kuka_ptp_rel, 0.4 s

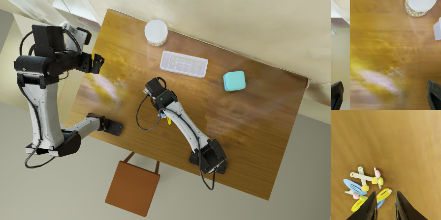R joints 56 115 92 -63 1 -13, 222 30 80, 6 4 -100, 94 -35 4, 24. L joints 13 77 98 -85 7 11, 271 345 308, 46 0 -89, 2 -100 1, 98. Camera 157 -3 942, 3 2 -100, 34 -94 -1

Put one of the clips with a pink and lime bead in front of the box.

R: PTP_REL {A1 0.69, A2 3.20, A3 2.39, A4 -1.18, A5 0.80, A6 -5.64}
R: GRIP(22.8)
